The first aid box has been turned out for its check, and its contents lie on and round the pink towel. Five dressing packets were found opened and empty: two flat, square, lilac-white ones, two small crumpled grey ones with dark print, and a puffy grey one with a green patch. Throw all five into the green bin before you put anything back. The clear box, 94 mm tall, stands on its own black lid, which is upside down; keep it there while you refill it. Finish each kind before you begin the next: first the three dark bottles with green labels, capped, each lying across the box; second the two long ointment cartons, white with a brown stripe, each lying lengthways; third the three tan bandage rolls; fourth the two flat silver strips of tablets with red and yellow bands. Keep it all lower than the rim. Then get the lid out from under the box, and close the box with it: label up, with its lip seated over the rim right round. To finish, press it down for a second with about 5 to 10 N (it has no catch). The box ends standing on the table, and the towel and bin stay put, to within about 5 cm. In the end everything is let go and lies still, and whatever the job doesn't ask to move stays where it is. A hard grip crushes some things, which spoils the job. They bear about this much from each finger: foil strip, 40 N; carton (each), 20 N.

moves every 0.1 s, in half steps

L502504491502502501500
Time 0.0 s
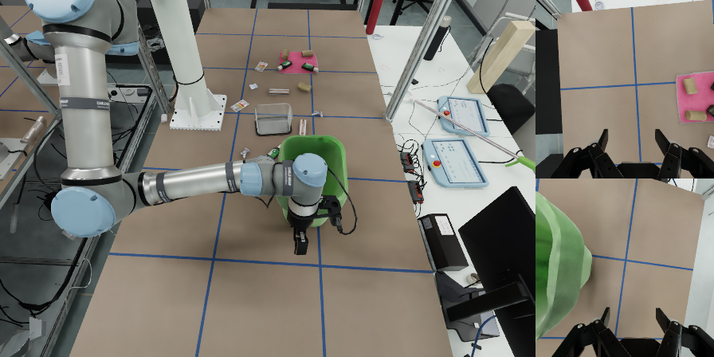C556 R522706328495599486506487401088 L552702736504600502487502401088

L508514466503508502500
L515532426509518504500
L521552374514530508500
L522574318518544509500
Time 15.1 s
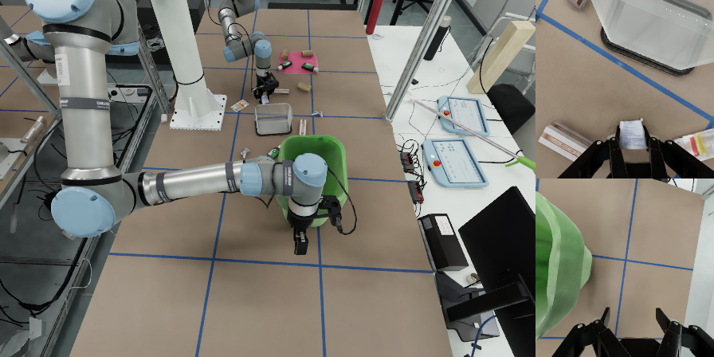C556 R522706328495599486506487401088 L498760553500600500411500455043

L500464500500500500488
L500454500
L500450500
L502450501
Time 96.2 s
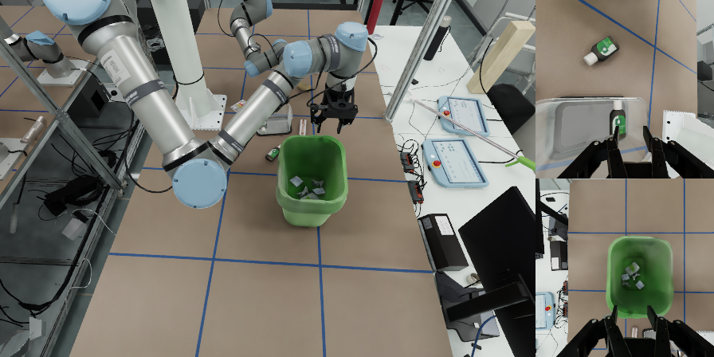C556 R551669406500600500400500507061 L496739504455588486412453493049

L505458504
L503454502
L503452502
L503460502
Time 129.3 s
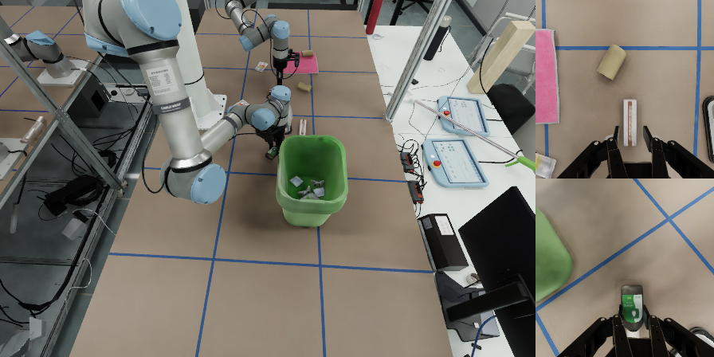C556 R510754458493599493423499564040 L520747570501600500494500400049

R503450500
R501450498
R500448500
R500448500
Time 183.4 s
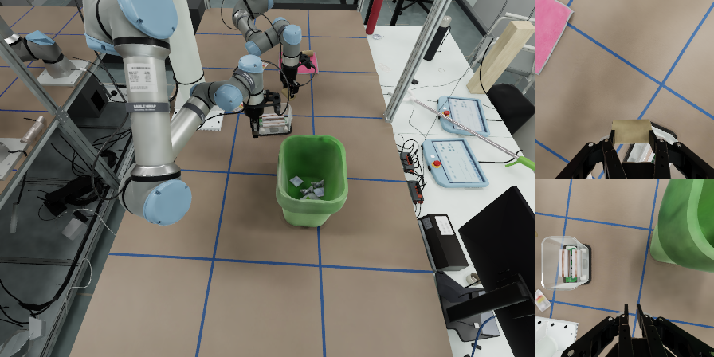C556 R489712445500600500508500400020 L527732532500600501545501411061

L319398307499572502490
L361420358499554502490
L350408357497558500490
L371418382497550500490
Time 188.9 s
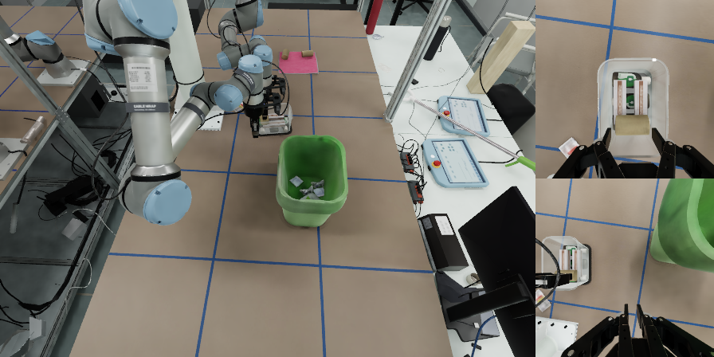C556 R489712445500600500508500400020 L499738505500600500508500400078

L502442494500500500509
L502442494500500500509
L501442496
L501446496
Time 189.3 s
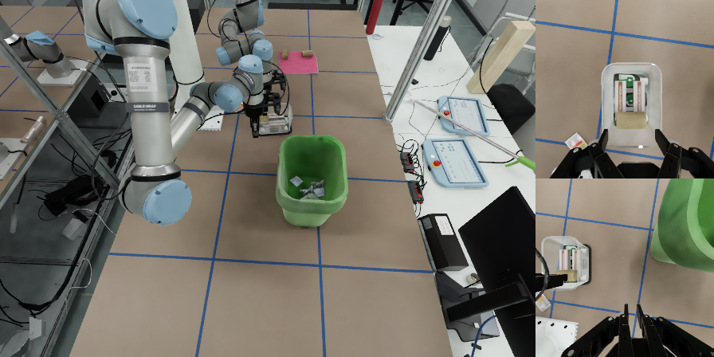C556 R489712445500600500508500400020 L499732505500600500508500400088

L501446496
L501446496
L501444496
L501442496
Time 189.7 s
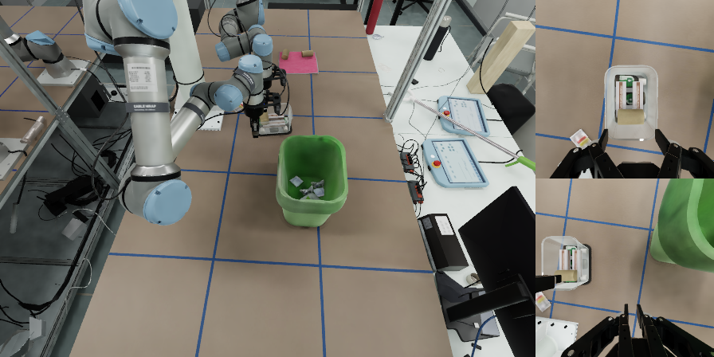C556 R489712445500600500508500400020 L499727505500600501508501400087

L501442496
L501446496
L502458497
L502470497
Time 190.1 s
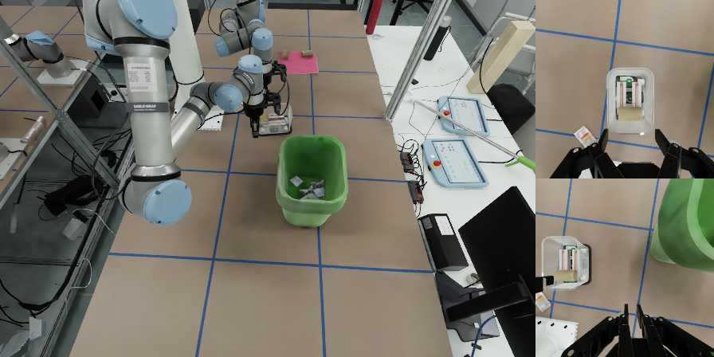C556 R489712445500600500508500400020 L498722505500600501508501400088

L502480497
L501486496
L501490496
L501492496
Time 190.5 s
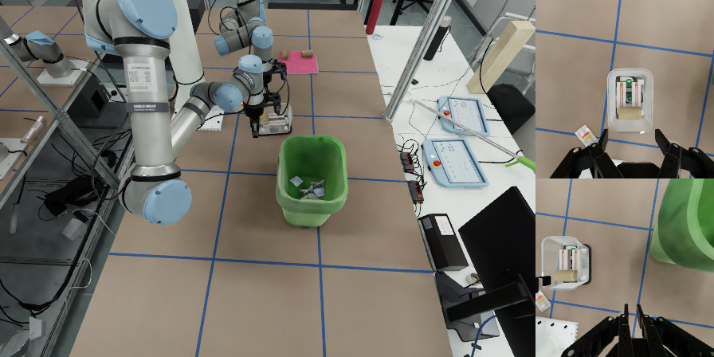C556 R489712445500600500508500400020 L499720505500600500508500400087

L501494496
L501496498
hold
hold
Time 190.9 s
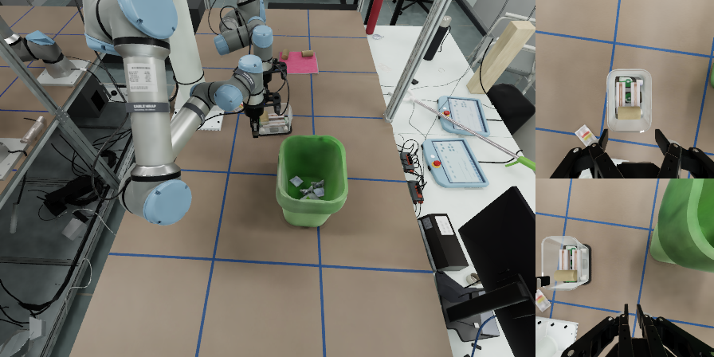C556 R489712445500600500508500400020 L499719504500600500508500400088

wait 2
L509510512
L531532545502504501500
L565564597504508501500
L603598668506512502500
L638624741508516503500
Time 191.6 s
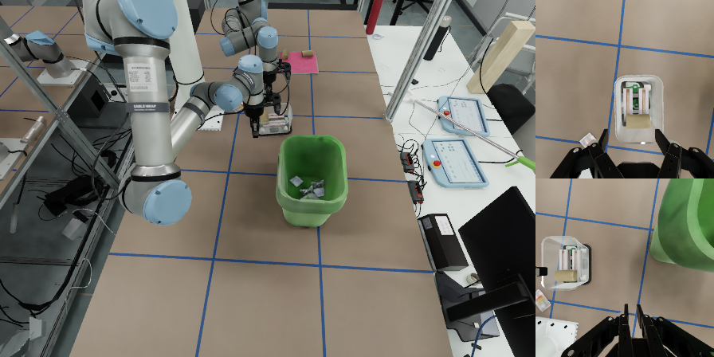C556 R489712445500600500508500400020 L505725514500600501505501400088

L617602708506514505500
L631608763506516505500
L595576702504512505500
L610584765505514506500
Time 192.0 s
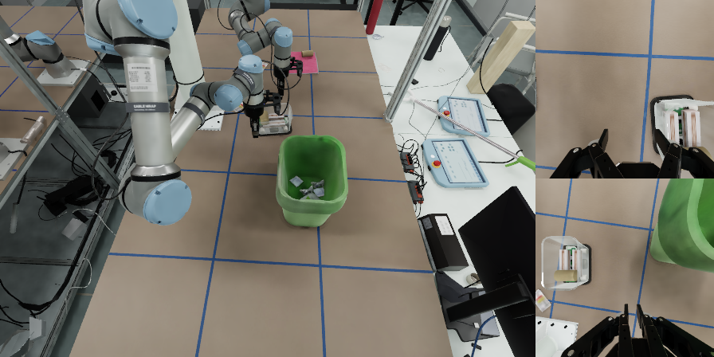C556 R489712445500600500508500400020 L520738542498600504499504400088

L581560707504512505500
L594566780502514507500
L569548720502510504500
L573548792501514506500
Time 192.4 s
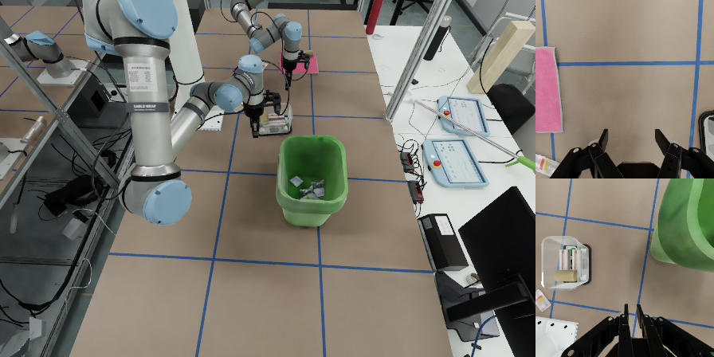C556 R489712445500600500508500400020 L531745570496600505493505400088

L550534728501510506500
L548528792500514507500
L530518726499510504500
L522512780498512506500
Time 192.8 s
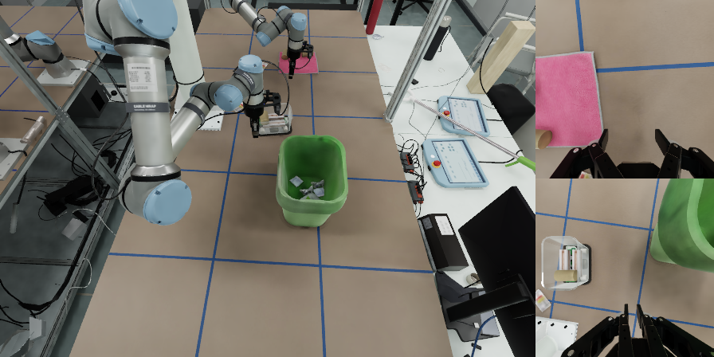C556 R489712445500600500508500400020 L537749601494600506488505401088

L512506713498508503500
L499500755496510505500
L484490774495512506500
L482490720496510505500
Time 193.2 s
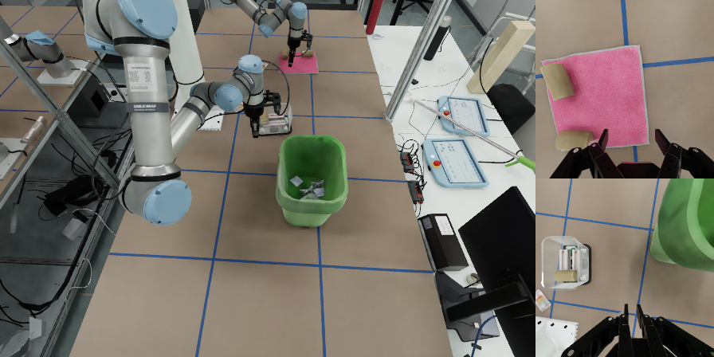C556 R489712445500600500508500400020 L538749631492600505484503401088

L472484720494510505500
L466484691495508504500
L468484655495506504500
L475488608
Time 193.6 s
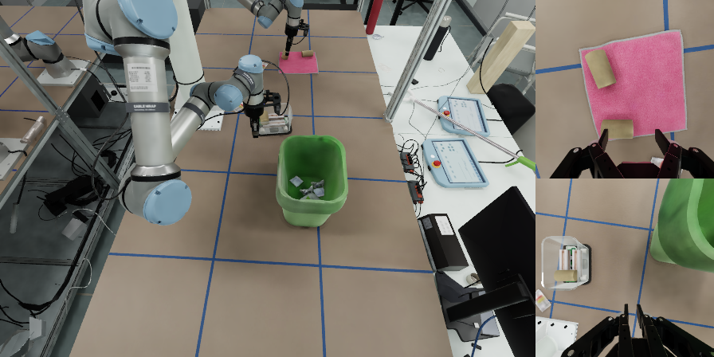C556 R489712445500600500508500400020 L535747654490600503480501402087

L483492567
L489496534
L494500518
L497500508
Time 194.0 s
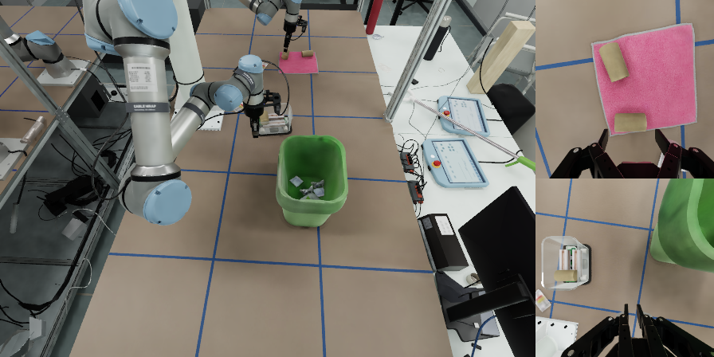C556 R489712445500600500508500400020 L533746661490599502479500402087

hold
hold
L502502494
L502502494
L502502494
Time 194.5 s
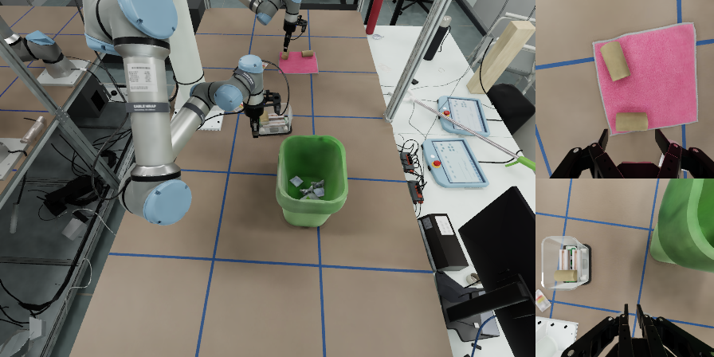C556 R489712445500600500508500400020 L533746661490599502479500402087

L501502496
hold
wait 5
L497510500500502500500
L494520501500504500500
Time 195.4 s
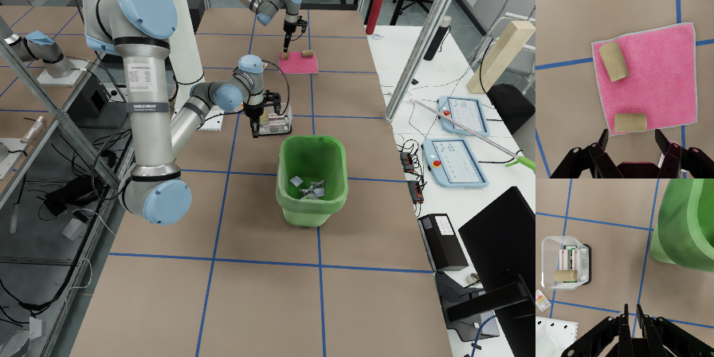C556 R489712445500600500508500400020 L533747660490599502479500402087

L493532500
L493540500
L494544501500504500500
L497534500
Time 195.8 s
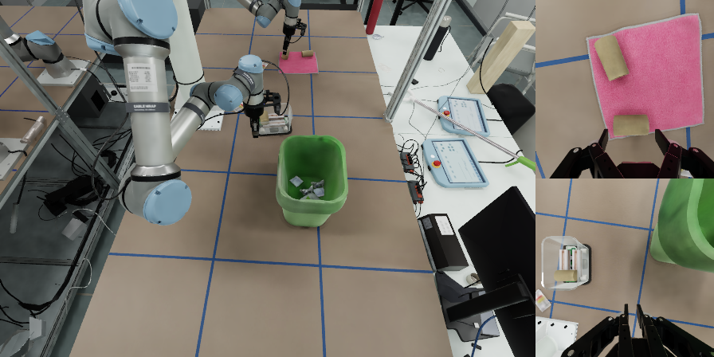C556 R489712445500600500508500400020 L532751661490599502478500403087

L498530499
L498524499
L500520497
L500518497
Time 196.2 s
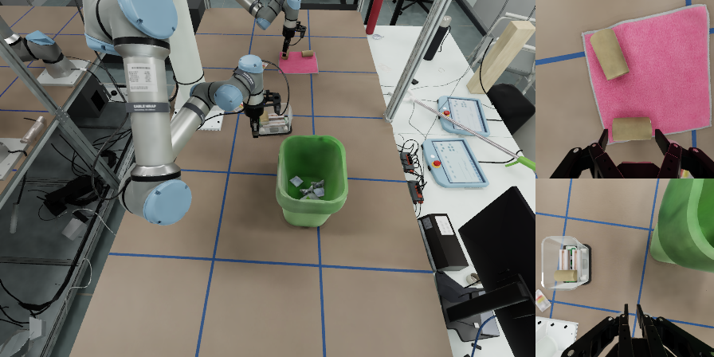C556 R489712445500600500508500400020 L532754661490599502477500403087

L500514497
L500510497
L500506497500500500463
L500504497500500500463
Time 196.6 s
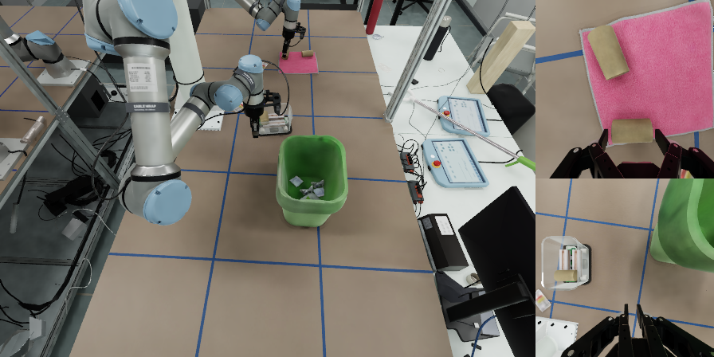C556 R489712445500600500508500400020 L532756661490599503477500403087

L501502498500498500463
hold
L501500498498496499472
L500500500498496499486
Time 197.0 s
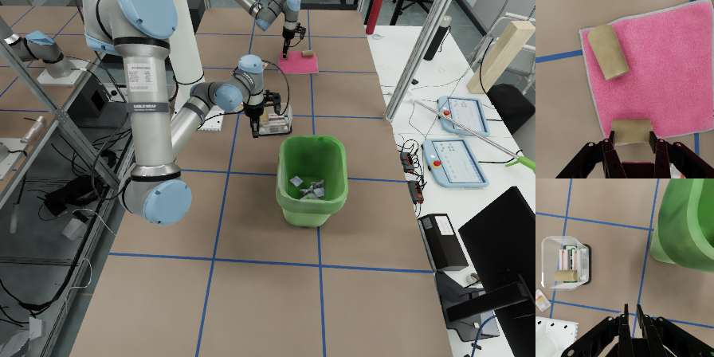C556 R489712445500600500508500400020 L532756660490599502478500402061

L500498500500496500489
L499498502500496500489
L498488503500498500489
L499476502
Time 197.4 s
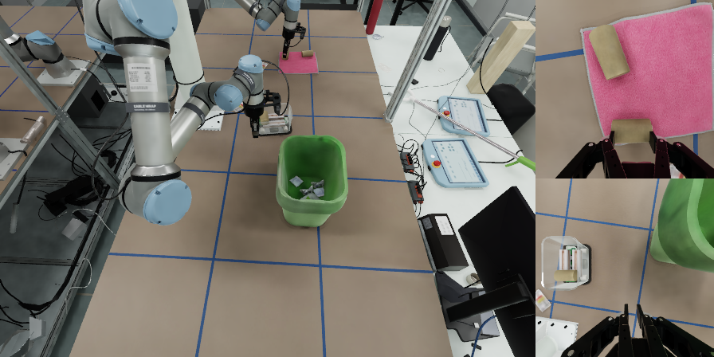C556 R489712445500600500508500400020 L532756660490599502480500402061

L499464502
L500454500
L500450500
L500450500
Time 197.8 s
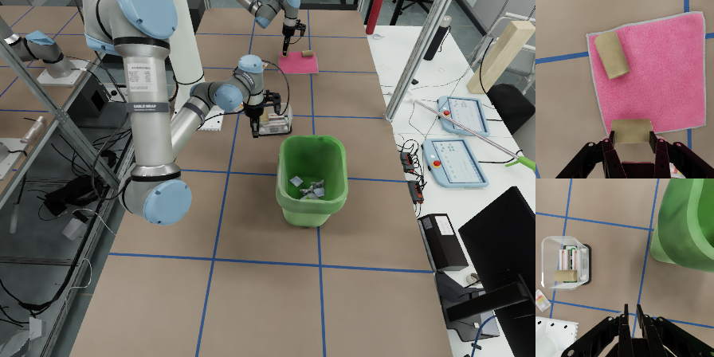C556 R489712445500600500508500400020 L532751660490599502480500402061

L500462500
L500474500
L503486500
L503492500
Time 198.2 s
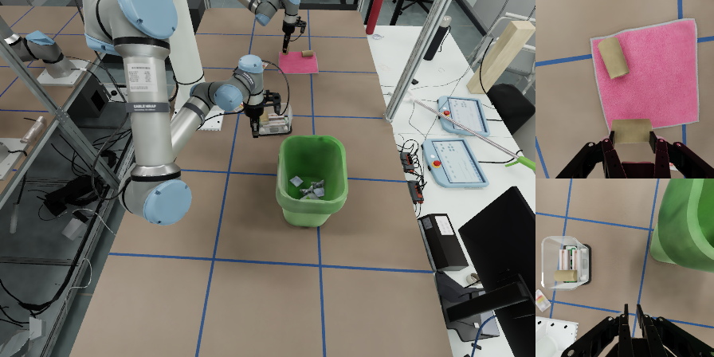C556 R489712445500600500508500400020 L532748660490599502480500402061

L503496500
hold
hold
hold
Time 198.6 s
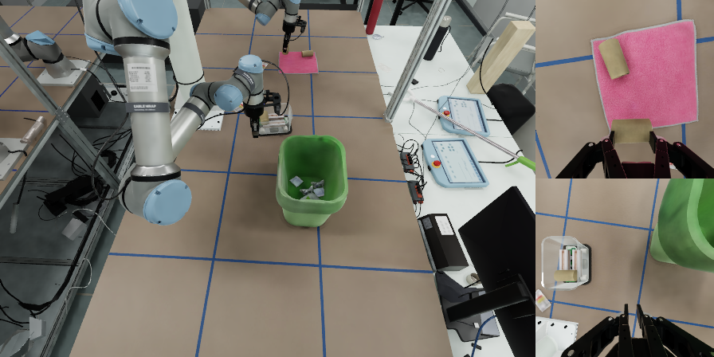C556 R489712445500600500508500400020 L532747661490599502479500402061

hold
L503504490
L512506459500498500490
L523512415503496500490
L534516356503492500490
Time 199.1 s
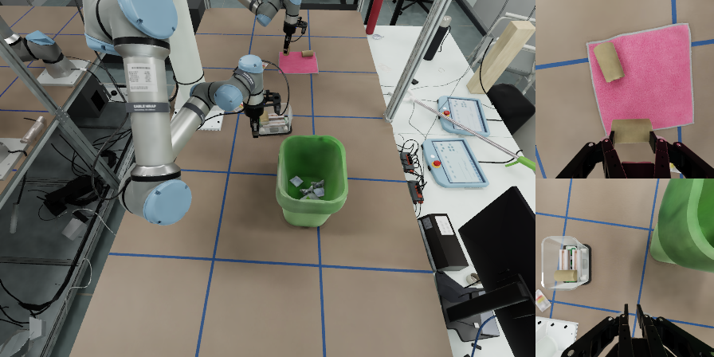C556 R489712445500600500508500400020 L534747656490600502480500402061

L542516295504490501490
L543512233503486500490
L531508277503488500490
L521500235503486500490
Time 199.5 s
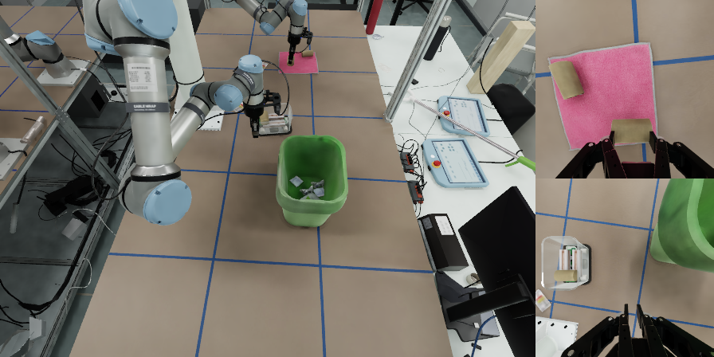C556 R489712445500600500508500400020 L539749629490600502484501401061

L505488196503486500490
L500488251503488500490
L481472205500486500490
L480476281500490500490
